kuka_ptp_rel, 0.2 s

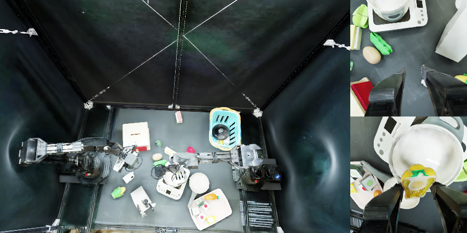R joints 0 21 -9 10 82 -15, -45 -34 126, -17 -8 -98, 95 25 -19, 35. L joints 14 -35 52 -30 45 54, -7 196 158, -25 -56 -79, -91 42 -1, 24. Camera -232 29 1236, 44 -3 -90, 3 -100 5

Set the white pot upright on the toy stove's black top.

R: PTP_REL {A1 -0.18, A2 1.07, A3 -1.60, A4 0.39, A5 0.69, A6 -0.14}
R: GRIP(24.7)
L: PTP_REL {A1 -0.12, A2 0.11, A3 -0.10, A4 0.06, A5 -0.06, A6 -0.16}
L: GRIP(23.5)
